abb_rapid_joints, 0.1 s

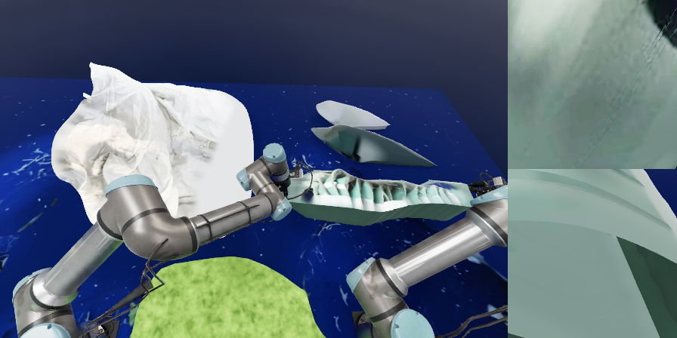R joints 23 -41 60 -84 -65 41, 488 -1002 59, 23 52 -82, 92 -40 1, 87. L joints 32 -35 57 -126 -101 -142, 530 -218 30, -4 -29 -96, -99 13 0, 63. Camera 3 1 996, 57 -7 -82, -4 -100 6
T_ROB_R: MoveAbsJ [22.8,-41.2,60.1,-83.7,-65.5,41.0], vmax, fine, tool0;
T_ROB_R: g_MoveTo 87.4;
T_ROB_L: MoveAbsJ [31.9,-34.8,57.3,-125.7,-100.6,-141.6], vmax, fine, tool0;
T_ROB_L: g_MoveTo 63.2;

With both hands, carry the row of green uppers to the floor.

T_ROB_R: MoveAbsJ [22.8,-41.0,60.6,-83.5,-65.3,40.9], vmax, fine, tool0;
T_ROB_L: MoveAbsJ [31.7,-34.6,57.5,-126.7,-101.0,-141.6], vmax, fine, tool0;
T_ROB_L: g_MoveTo 24.4;
